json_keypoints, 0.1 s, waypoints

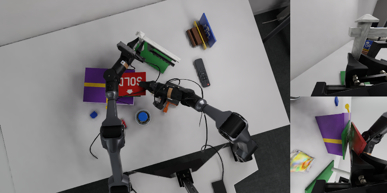R 415 73 128, 53 79 -31, 17 27 95, 7. L 609 25 159, 61 -77 -16, -78 -62 0, 21. Camera 223 105 1470, 10 -2 -99, -27 -96 -1
{"right": {"points": [351.3, -20.9, 165.6, 412.9, 69.8, 115.0, 417.5, 77.0, 140.9]}, "left": {"points": [535.1, 117.6, 178.5, 592.8, 12.1, 159.4, 625.0, 37.7, 159.5]}}

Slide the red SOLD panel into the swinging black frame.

{"right": {"points": [350.0, -23.4, 181.0, 411.7, 63.7, 125.3, 416.2, 70.0, 143.7]}, "left": {"points": [535.2, 117.6, 178.5, 598.3, 16.3, 159.4, 619.7, 33.4, 159.5]}}
